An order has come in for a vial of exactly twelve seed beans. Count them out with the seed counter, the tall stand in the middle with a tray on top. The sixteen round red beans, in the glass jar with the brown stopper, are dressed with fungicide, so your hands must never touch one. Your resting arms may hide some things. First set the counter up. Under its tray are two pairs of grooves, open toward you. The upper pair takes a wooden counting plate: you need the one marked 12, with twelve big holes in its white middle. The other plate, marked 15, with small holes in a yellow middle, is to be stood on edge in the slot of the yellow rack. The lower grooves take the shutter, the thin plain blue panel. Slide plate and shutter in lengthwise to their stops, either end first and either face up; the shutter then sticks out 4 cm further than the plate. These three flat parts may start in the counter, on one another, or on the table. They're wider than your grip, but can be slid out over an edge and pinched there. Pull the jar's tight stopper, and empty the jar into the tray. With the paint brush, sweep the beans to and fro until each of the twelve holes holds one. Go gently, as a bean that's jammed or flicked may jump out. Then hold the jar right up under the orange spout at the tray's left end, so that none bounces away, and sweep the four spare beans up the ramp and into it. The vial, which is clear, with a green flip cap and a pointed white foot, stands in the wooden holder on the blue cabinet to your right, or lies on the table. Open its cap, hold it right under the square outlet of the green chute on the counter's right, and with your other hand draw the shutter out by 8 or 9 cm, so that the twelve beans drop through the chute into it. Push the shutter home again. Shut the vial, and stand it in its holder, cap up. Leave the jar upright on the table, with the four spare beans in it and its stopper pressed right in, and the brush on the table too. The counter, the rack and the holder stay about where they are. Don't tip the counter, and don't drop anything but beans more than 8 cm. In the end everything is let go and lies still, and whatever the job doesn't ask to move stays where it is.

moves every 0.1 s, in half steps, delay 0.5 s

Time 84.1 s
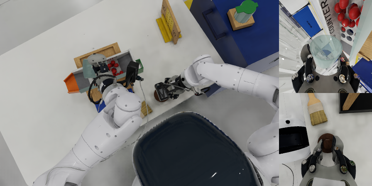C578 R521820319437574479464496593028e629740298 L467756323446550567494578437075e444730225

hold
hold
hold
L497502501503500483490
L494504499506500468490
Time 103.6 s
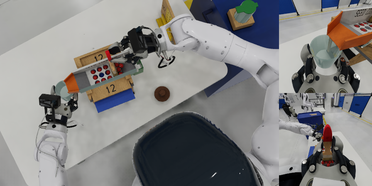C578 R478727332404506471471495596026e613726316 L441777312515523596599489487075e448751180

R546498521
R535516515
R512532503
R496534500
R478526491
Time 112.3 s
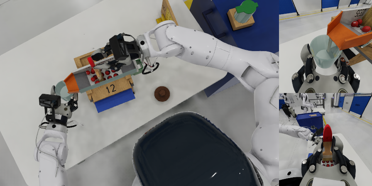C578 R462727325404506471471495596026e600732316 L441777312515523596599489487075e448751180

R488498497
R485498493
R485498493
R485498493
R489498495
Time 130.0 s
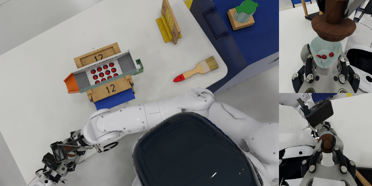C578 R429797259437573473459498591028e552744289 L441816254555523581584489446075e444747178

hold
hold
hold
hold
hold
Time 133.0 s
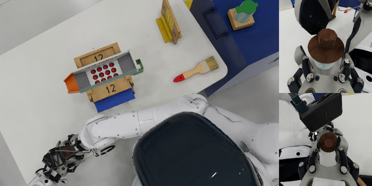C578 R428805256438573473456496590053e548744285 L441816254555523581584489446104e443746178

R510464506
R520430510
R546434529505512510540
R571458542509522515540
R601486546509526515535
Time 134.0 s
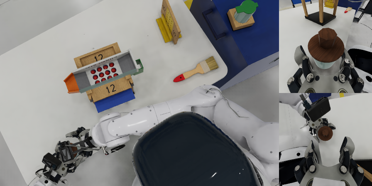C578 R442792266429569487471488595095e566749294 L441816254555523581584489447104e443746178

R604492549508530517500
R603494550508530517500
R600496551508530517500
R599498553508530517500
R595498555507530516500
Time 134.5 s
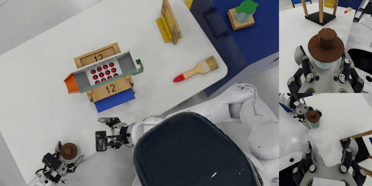C578 R469788280418556514500477597100e597753296 L441816254555523581584489446104e443746178

R593498556507530516500e585478459
R592498557508530517500e578480450 Le493494507
R592502560506532518500 Le493494507
R590502563506532518500 L504504498
R587502564507532516500
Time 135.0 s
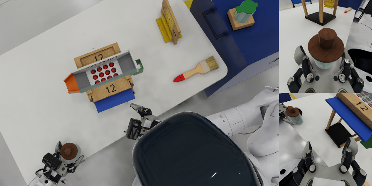C578 R495785295418540541532472591100e622749291 L441816254555523581584489446104e443746178

R587504564507532516500e546490430
R587502564507532519500e543496416
R594506565506534518500
R589502565504532517500
R586498566505528515500e521494433
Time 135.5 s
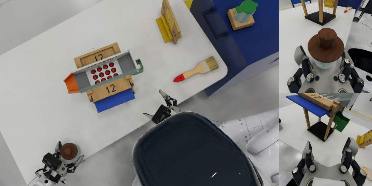C578 R519782311428523565561476576100e637744281 L441816254555523580584489446104e442745179

R585494565505526515500e517496428
R591494566504526512500
R588492567503522511500
R589488570502518508500
R590486571502516508500e519478474
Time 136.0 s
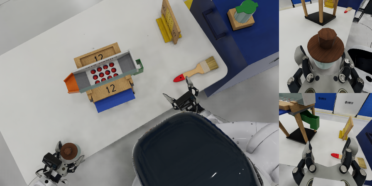C578 R541781328445508583582485555100e645742267 L441816254555523581584489446104e442745179

R590482571501512506500e520472479
R595482571501510503500
R591476573500506500500
R589474572
R588474571498502499500
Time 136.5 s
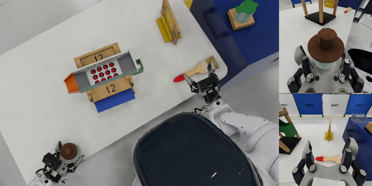C578 R564779344461502592592493539100e650738258 L441816254555523581584489446104e442745179

R589476572
R584478569498502499500 L485492479
R580480564e509478501 L471486456
R569480555498502499500e506486499 L465488447
R565482550 L471492451
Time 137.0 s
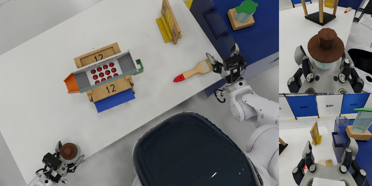C578 R587774362466503594594496534100e655729258 L441816254555523581584489446104e442745178

R551486539498502499500 L481492462
R539490532 L484496469
R525492520 L492498479
R517496515 L494500487
R506498506 L497500493
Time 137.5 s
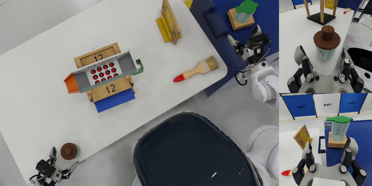C578 R606769377467505594594497533100e658723260 L435813246554522581584490446104e440743176

L500502496
hold
hold
hold
hold
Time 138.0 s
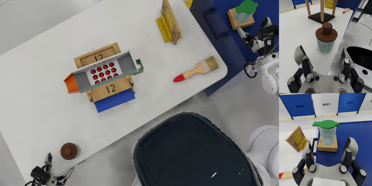C578 R612768382468506594595497532100e659721262 L433812242554522581584490447104e440742174

R493504519
R486506538
R481504549
R481504549
R481504549
R481504549
R488502530500500500460
R496500510500500500460
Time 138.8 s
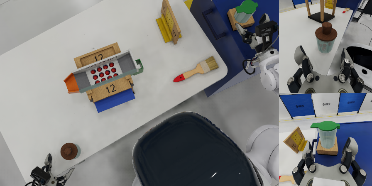C578 R610769388467506594594497533100e657723266 L433812241554522581584489446104e440742174

R500502500500500500460
R500502500500500500460
R500502500500500500460
R500502500500500500460
R500502500500500500460
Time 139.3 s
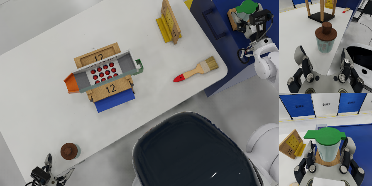C578 R606769397467506594594497533069e654726274 L433812241555523581584489446104e440742174

R501478498
R501456498
R499436502
R499434502
R499458502e507496485
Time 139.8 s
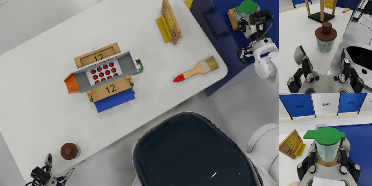C578 R606769397467506594594497533064e655725273 L433812241555523581584489446104e440742174

R502482501e501504491
R502496501
R499494502
R499494502
R499494502
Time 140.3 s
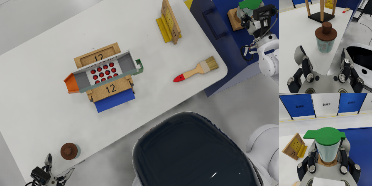C578 R606759397467506594594496533064e657721271 L433812241555523581584489446104e440742174

R499494502
R500496500
hold
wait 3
R481492474500494500490 L506492490490492489460
R464484449500488500490 L514484478480484478460
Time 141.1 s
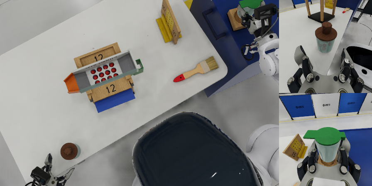C578 R606758397467506594594497533064e657721270 L433812241555523581584489446104e439741173

R451488434498484499490 L520476468478482472460
R451492432498482499490 L526476469478482472460
R449498430498480499490 L529480480483486478460
R451504432498480499490 L531484491489490484460
R455512436498480499490 L529486499491492485468
R458520443498480499490e502502482 L529488499490492486483e487466487
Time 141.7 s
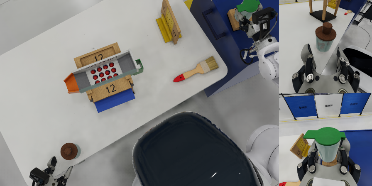C578 R600755389461505592592496539064e658720266 L434808239549526583586472458061e438736164

R460530447497482501490e499506487 L544484509487490480500e485462486
R461532450497482501490 L565482517483488475500
R457532447500480500490 L578476530485488474500
R457536447498478499490 L584478531486490473500
R458544446497478498490 L591478543489488472500
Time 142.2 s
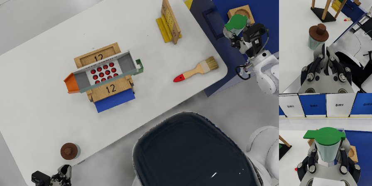C578 R587756373445506583583495555064e660717260 L440804238544528585584454472000e437727153

R457544447498478499490 L595478548488488474500
R457544447498480499490 L605476551487490471500
R456542449498480499490 L608476558489490469500
R456540449498480499490 L609476559490490470500
R456540449498482499490e490524508 L608474558492490471500
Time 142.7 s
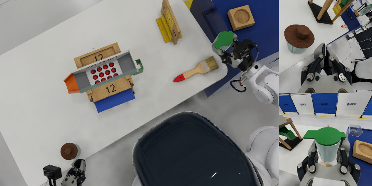C578 R576764360431507572572495569064e660718261 L456798247540531586574433490000e436721151

R454540445498482499490e489528503 L608474558492492471500
R454540445497482501490 L608476558490492470500e539566513
R450538445499484502490 L608476561491492469500e548574518
R449540442500484500490 L607472562494492468500
R447538441498486499490 L607476562493494470500
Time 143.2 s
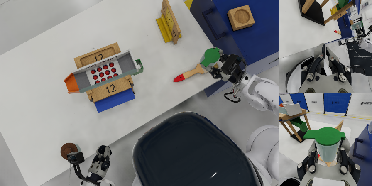C578 R564774347420508559559495581064e658721265 L480793262538531587556417505000e439728153

R450536445497488501490 L608476561493494470500
R452532449497488501490 L602478556495494474500
R455530451498490499490 L592482553494496475500
R461526457498492499490 L579486547495496478500e567548532
R465524462499492502490 L571486542497496479500e567542528
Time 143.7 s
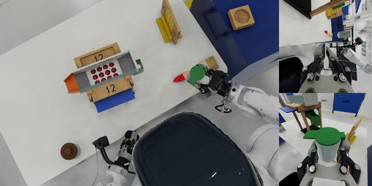C578 R551784332412508546546495589064e655728265 L505788277540529587532407516000e449744159

R473520471500494500490 L555492532496496483500
R477514476 L543496525496498488500
R486510484498498499490 L528498515497498493500
R490508489 L520498510499498494500
R494506494 L508502505
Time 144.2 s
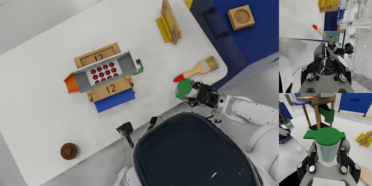C578 R540791321408508538538495592064e651735264 L525784289542524588510403521000e463757168

R498504496 L503504502
hold
hold
hold
hold
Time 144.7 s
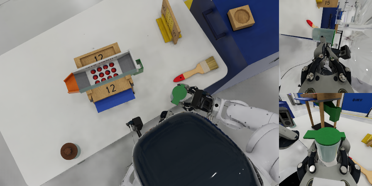C578 R537793317407509537537495593064e649738263 L531783293543522588503403523000e470761171

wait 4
L507504516
L511510531
L513504539
L514496537
L510484525
L506478513
L503472507
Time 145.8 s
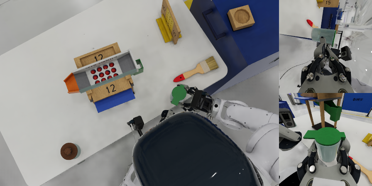C578 R536793317407509537536495593064e649738263 L533784296542522588503403523000e471762173

L503466507
L503450514
L505438522
L512432538
L518436551
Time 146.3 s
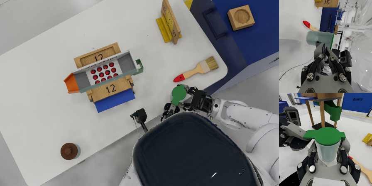C578 R536793317407509537536495593064e649738263 L535782301543523587503403524000e474763179

L521452560e538508552
L524468564e542506554
L523488561
L522494559
L503496518
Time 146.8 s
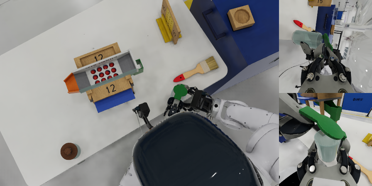C578 R536793317407509537536495593064e649738263 L538769307543523587503403524000e477764184

L487494480
L481496467
L488498478
L489498484
L487498483
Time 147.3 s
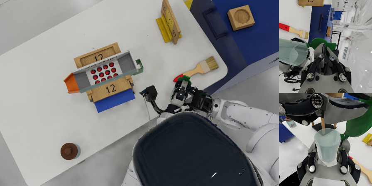C578 R536793317407509537536495593064e649738263 L544765320543522588503403523000e483765194

L487498483
L489498484
L490498486
L490500486
L490498486
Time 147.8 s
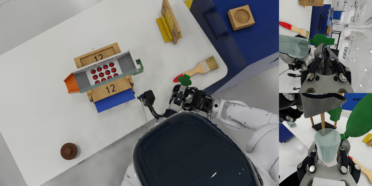C578 R536793317407509537536495593064e649738263 L541764314543522588503403523000e481765190

L492498490
L495500497
L496500500
L496500500
L496500500
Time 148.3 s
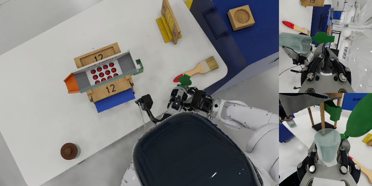C578 R536793317407509537536495593064e649738263 L539764310543522588503403523000e479765187

hold
hold
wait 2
L483500463
L467500428
R482508517500506500490 L443504429503498499538
